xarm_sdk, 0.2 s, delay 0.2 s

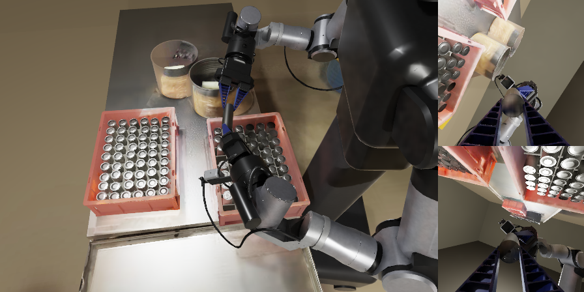R 323 -83 264, 14 91 -40, -95 1 -31, 29. L 322 0 264, 43 -87 -25, 49 -1 87, 30. Camera 296 468 860, 6 -57 -82, -99 -10 0
right.set_servo_cartesian([322.9, -83.2, 264.1, -142.1, 59.9, -56.8])
right.set_gripper_position(237)
left.set_servo_cartesian([322.0, -0.1, 263.7, 106.2, 25.1, 33.1])
left.set_gripper_position(243)

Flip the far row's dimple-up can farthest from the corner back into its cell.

right.set_servo_cartesian([322.7, -82.2, 264.1, -142.1, 59.9, -56.8])
right.set_gripper_position(0)
left.set_servo_cartesian([320.9, -0.7, 264.2, 106.4, 25.5, 33.2])
left.set_gripper_position(371)
